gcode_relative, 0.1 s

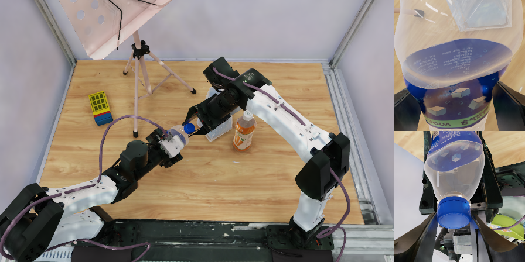R 262 34 246, 6 52 -85, -74 -55 -38, 29. L 280 99 128, 74 -61 -26, -66 -61 -44, 66. Camera -164 5 960, 50 1 -86, 1 -100 -1

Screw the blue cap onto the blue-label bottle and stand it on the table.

T1 G91 G1 X-1.5 Y1.0 Z-1.1 A-0.1 B0.5 C-0.1 S51.6
T2 G91 G1 X1.3 Y0.4 Z2.8 A-0.1 B-0.9 C0.2 S24.9
